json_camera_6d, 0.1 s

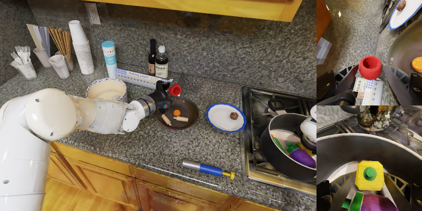R 571 148 677, 51 37 78, 48 62 -61, 58. L 70 -70 839, 68 -37 63, 9 90 43, 59. Camera 668, 0 -69 -72
{"right": {"position": [0.571, 0.148, 0.677], "rotation": [0.712, -0.688, -0.137, 0.484, 0.623, -0.614], "gripper": 0.058}, "left": {"position": [0.070, -0.070, 0.839], "rotation": [0.725, 0.239, -0.646, 0.092, 0.896, 0.434], "gripper": 0.059}}

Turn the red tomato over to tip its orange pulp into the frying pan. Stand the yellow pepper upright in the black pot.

{"right": {"position": [0.571, 0.153, 0.681], "rotation": [0.716, -0.686, -0.128, 0.486, 0.621, -0.615], "gripper": 0.071}, "left": {"position": [0.075, -0.071, 0.835], "rotation": [0.607, -0.168, -0.777, 0.397, 0.911, 0.114], "gripper": 0.018}}
